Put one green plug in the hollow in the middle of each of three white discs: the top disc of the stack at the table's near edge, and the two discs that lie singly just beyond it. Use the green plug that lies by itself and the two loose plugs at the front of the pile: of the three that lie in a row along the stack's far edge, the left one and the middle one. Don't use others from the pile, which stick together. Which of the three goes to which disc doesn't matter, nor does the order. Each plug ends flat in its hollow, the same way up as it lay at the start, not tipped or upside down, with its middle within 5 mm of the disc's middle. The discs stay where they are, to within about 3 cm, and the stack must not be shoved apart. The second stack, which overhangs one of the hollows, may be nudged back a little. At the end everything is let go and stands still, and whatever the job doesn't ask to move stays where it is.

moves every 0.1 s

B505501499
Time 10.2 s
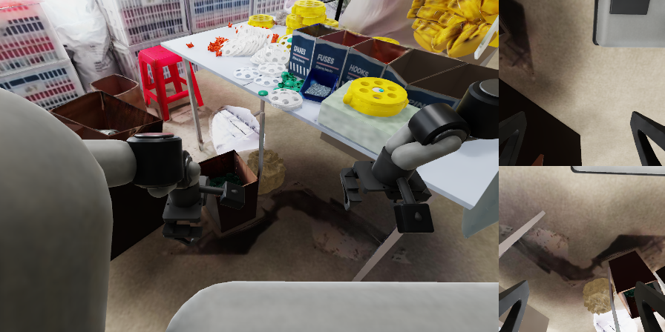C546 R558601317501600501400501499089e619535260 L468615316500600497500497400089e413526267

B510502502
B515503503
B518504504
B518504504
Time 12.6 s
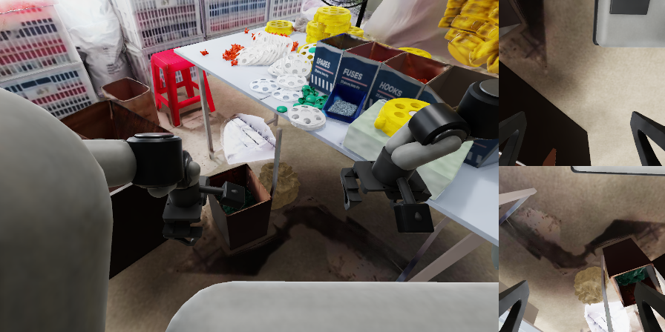C547 R561604320501600501400501499089e622538262 L471618318500600497500497400089e415530269

B519504504
B519504504
B519504505
B519504505
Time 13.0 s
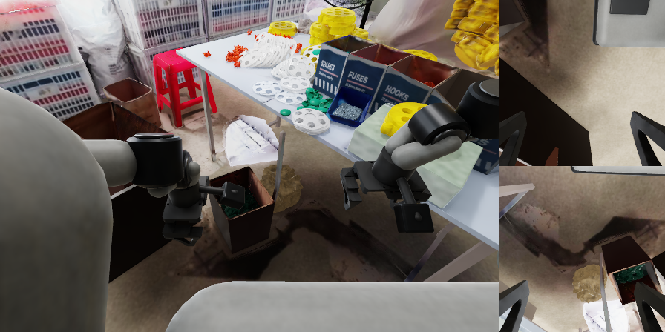C546 R562600323501600501400501498089e623534265 L472614321500600497500497400089e417525271

B519504504
B519504504
B519504504
B519505505
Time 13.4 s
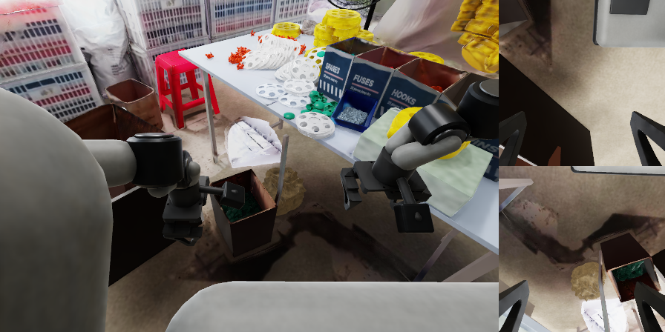C545 R562603323501600501400501499089e622537265 L472617322500600497500497400089e416528272

B518505505
B518505505
B518504504
B519504504
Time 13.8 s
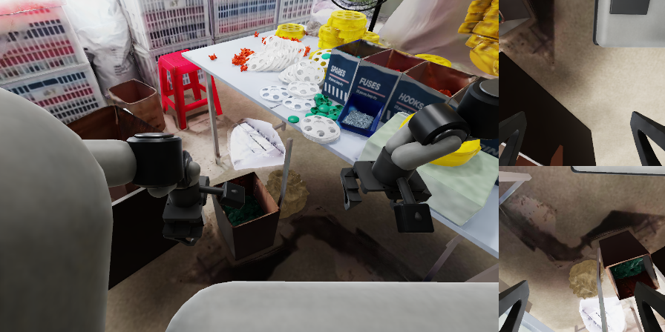C545 R560602319501600501400501498089e622535262 L471616316500600497501497400089e416527266

B519504504
B519504505
B519504505
B519504504
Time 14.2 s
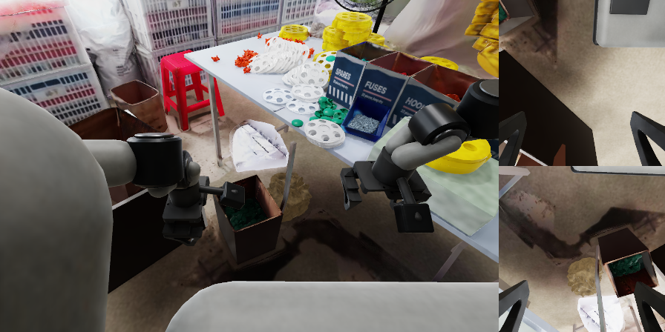C545 R562604326501600501400501497089e624538270 L473618323500600497502497400089e418529272

B519504504
B519504504
B519504505
B519505505
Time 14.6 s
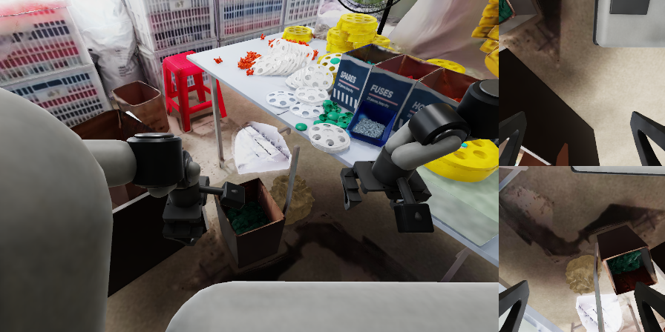C546 R558604322501600501400501498089e620538266 L468618319500600497501497400089e414529269

B519505505
B519505504
B518504504
B518504504
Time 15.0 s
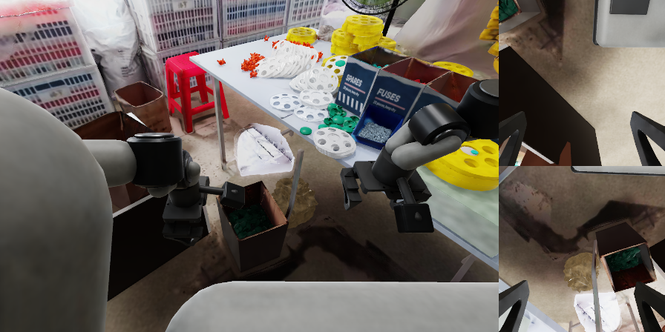C546 R563608319501600501400501498089e625542262 L474622316500600497501497400089e419533266

B518504504
B519504505
B519504505
B519504505
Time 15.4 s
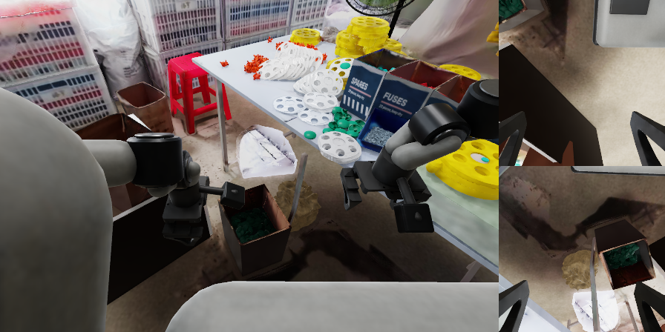C546 R559604322501600501400501498089e621538265 L470618320500600497501497400089e415530270

B519504504
B519504504
B519504504
B519504505
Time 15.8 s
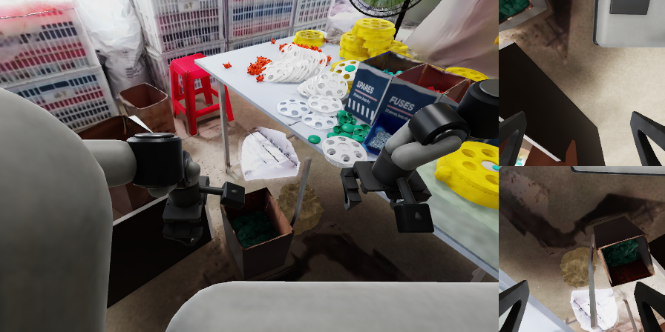C545 R560605323501600501400501499089e621539266 L470619321500600497500497400089e415530272

B519505505
B519505505
B519505504
B519504504
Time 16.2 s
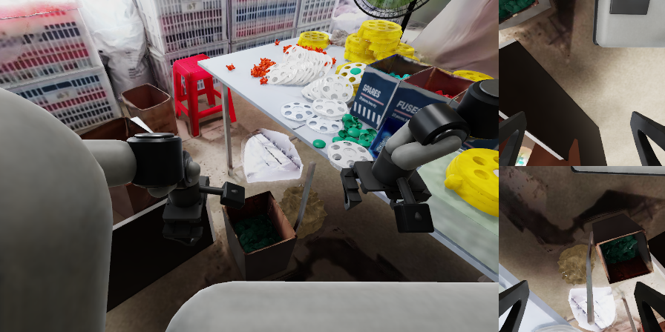C546 R561604322501600501400501499089e622538264 L471618320500600497500497400089e416529270

B519504504
B519504505
B518504505
B518504505
